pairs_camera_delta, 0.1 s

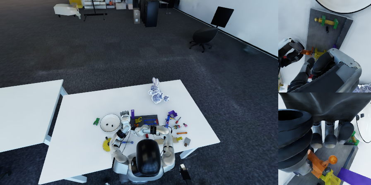R -16 316 1032, 37 -19 91, 74 -53 -41, 15, tips 8 -83 132, 7 -110 131, 13 -77 86, 27 -80 86, 39 -82 70. L -94 215 1001, 28 55 78, -32 -72 62, 45, tips 6 64 137, 2 123 135, 10 78 85, 25 81 82, 38 84 71. Camera 1011, 2 -66 -75

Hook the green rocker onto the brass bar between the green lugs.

R: position x=+0 y=+0 z=+0 rotation rx=+0.1 ry=+0.1 rz=+0.0 grip=+13 thumb thumb_x=-1 thumb_y=+4 thumb_z=+2 index index_x=-1 index_y=-4 index_z=+1 ring ring_x=+0 ring_y=+0 ring_z=+0 | L: position x=+0 y=+0 z=+0 grip=+4 thumb thumb_x=+0 thumb_y=+0 thumb_z=+0 index index_x=+0 index_y=+0 index_z=+0
